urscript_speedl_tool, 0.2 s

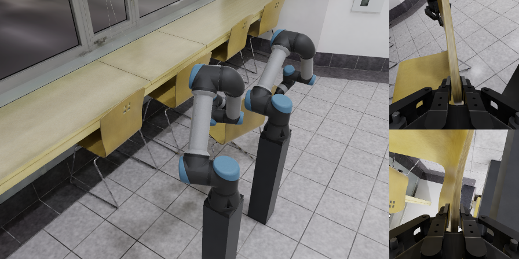R 503 1335 1960, -68 37 -63, 72 26 -64, 13. L 233 1214 1726, 53 69 49, 42 28 -86, 13. Camera 1249, 0 62 78, 100 0 0

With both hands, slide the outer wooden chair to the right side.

speedl(in_tool([-0.022, -0.005, 0.056, 0.00, 0.00, 0.00]), a=5) # right
rq_move(255) # right
speedl(in_tool([-0.034, 0.022, -0.043, 0.06, 0.01, -0.02]), a=5) # left
rq_move(254) # left
